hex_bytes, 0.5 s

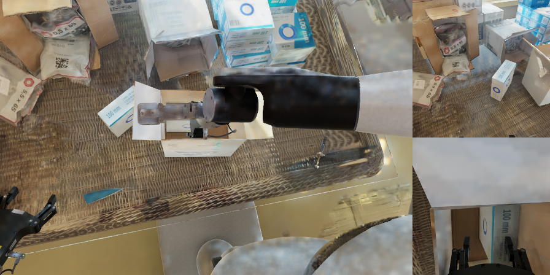R 42 705 219, -22 96 18, -4 -19 98, 54. L -279 626 23, 16 58 79, 98 0 -20, 69. Camera 855, 11 96 25, 99 -12 0

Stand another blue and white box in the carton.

8348226978EE80A83336F800800800800800800000
